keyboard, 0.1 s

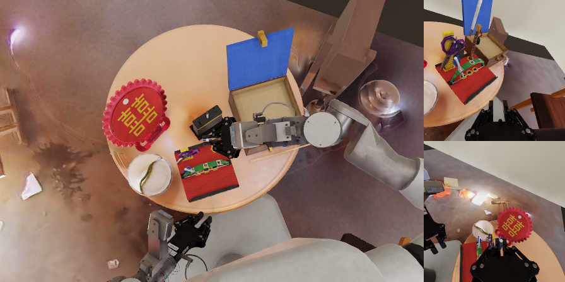R -8 822 201, -87 49 2, -8 -19 98, 5. L -18 966 35, 59 49 64, 81 -38 -45, 19. Camera 1176, 0 97 24, 100 0 0

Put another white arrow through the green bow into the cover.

R> a2 f4 s6 k3 e1 x5
